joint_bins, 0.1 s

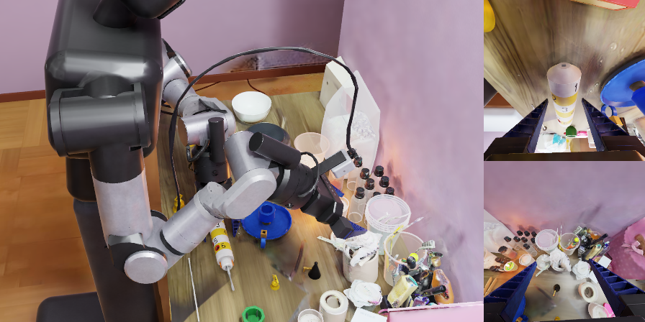R joints -11 -8 -7 -138 -15 87 -93, 440 -217 238, 80 14 -58, 17 -99 0, 103. L joints -25 22 -60 -113 28 80 -77, 183 -55 19, 2 -31 -95, 100 8 0, 70. Camera 104 -983 1110, 11 73 -67, 99 -14 0

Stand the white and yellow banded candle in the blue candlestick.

128 128 128 128 128 128 128 255 128 127 128 128 127 129 127 75
